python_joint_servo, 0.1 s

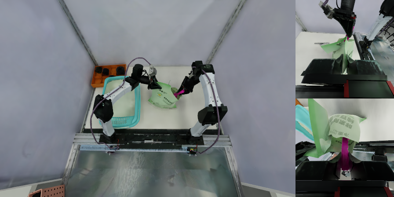R joints 3 97 106 -92 -24 32, 281 -207 263, 10 42 -90, -44 -79 -42, 21. L joints -32 105 87 -3 65 10, 322 -70 278, -14 -98 -15, -98 12 15, 11. Camera -162 -7 970, 49 3 -87, 2 -100 -3
right.servo_j([0.052, 1.700, 1.856, -1.598, -0.422, 0.551])
right.gripper.move(0.021)
left.servo_j([-0.556, 1.835, 1.526, -0.048, 1.136, 0.174])
left.gripper.move(0.011)

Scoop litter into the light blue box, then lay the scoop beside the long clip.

right.servo_j([0.037, 1.708, 1.847, -1.636, -0.452, 0.607])
right.gripper.move(0.000)
left.servo_j([-0.557, 1.838, 1.530, -0.054, 1.130, 0.203])
left.gripper.move(0.000)
